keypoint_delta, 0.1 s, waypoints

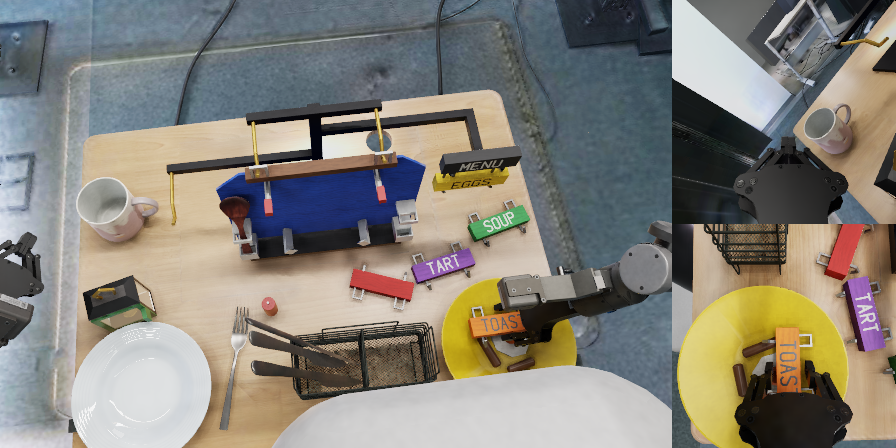R 269 875 172, -49 87 -7, -13 0 99, 41. L -417 709 253, 21 18 96, 66 70 -27, 0. Camera 912, 0 93 36, 100 0 0

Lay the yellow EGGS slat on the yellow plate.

R510470509501501498499499506 L499500499503500500503500501
